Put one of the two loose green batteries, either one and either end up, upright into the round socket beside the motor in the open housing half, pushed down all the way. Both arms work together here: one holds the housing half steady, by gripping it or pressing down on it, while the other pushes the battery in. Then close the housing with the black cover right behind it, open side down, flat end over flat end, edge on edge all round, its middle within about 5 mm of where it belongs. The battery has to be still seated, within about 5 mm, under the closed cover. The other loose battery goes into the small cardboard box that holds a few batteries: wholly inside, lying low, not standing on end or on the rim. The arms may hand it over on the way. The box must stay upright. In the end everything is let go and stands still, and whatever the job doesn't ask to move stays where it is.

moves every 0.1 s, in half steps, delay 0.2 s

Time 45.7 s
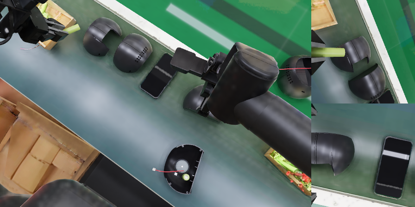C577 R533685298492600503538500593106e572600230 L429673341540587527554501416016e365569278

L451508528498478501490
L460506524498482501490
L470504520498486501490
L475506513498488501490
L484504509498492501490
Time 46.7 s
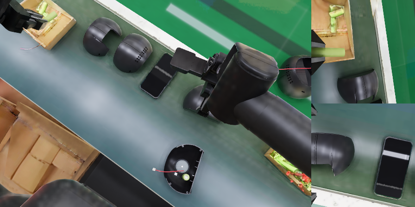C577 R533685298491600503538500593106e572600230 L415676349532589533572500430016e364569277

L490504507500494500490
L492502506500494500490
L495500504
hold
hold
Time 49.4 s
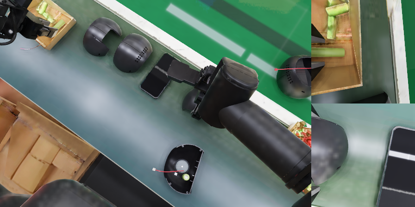C577 R532704298492600503539500592095e565612230 L412700357530589534575500434032e371584288

L500486500
L500472500
L500446503
L498432501
L499442506
L500452503
L502456499
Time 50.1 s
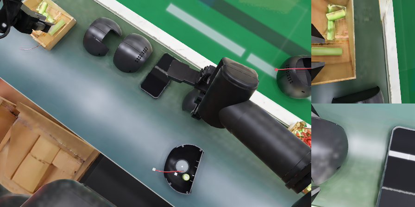C577 R532704298492600503539500592095e565612230 L412690357529589534575500434032e369580285

L500458503
L501468502
L500474500
L497482500
L498484501
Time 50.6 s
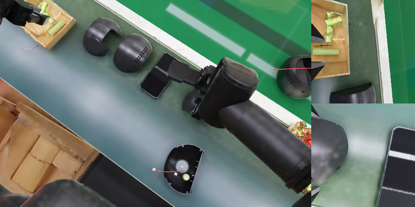C577 R532704298492600503539500592095e565612230 L413680357530589534575500434032e366575282

L499486498
L500486500
L497488500
L498486501
L498486501
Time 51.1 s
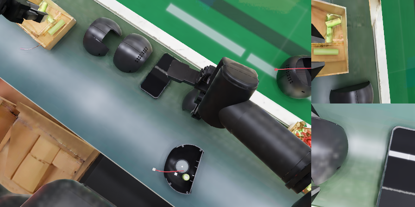C577 R532704298492600503539500592095e565612230 L413677357530589534575500434032e366573281

Re500510493 L500492500e503488500
Re500510493 Le501488502
R498502497 L496502498
hold
hold
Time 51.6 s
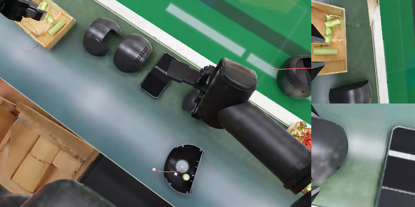C577 R532704298492600503539500592095e565613229 L413675357530589534575500434032e366571281

hold
R500486500
R500470500
R499444488501484502490
R501426477500470503490
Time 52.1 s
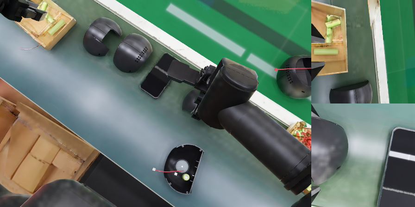C577 R532703298492600502539501592095e566612229 L413675357530589534575500434032e366571281

R504428468501462502490
R500434466501460502490
R497446458500460500490
R495450459500462500490
R490458453500462500490e532472472
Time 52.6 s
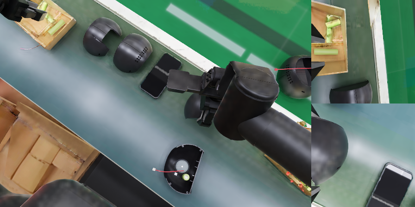C577 R530686289489599498507502600095e578601224 L413675357530589534575500434032e366571281

R489464454503460500490e529478472
R483472450501460502490
R486476451502462499490
R485480449502462499490
R483486446502460499490
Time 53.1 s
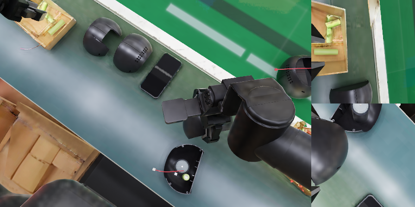C577 R527678276489599495472502596095e584593218 L413675357530589534575500434032e366571281

R484490447502460499490
R481494447502460499490
R482496449502462499490
R482500449500462497490
R485502452500462497490e504502492
